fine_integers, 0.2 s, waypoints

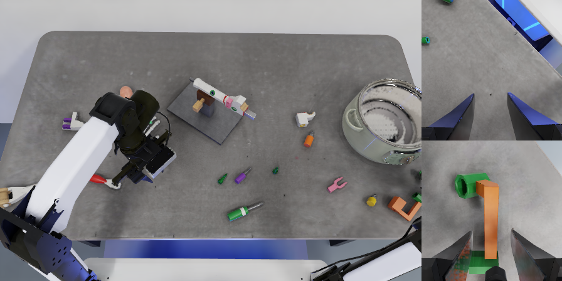R 265 -651 39, 30 -3 -95, -61 -78 -17, 36. L 255 127 197, -18 -23 -96, -73 69 -3, 32. Camera -1 4 928, 43 -2 -90, 0 -100 2
26467,-65063,3947,-28573,10191,-4507,3628,25500,12651,19726,11325,-26378,2064,3197

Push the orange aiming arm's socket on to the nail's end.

26564,-64947,3305,-28540,10182,-4526,0,25501,12649,19728,11328,-26384,2076,3248
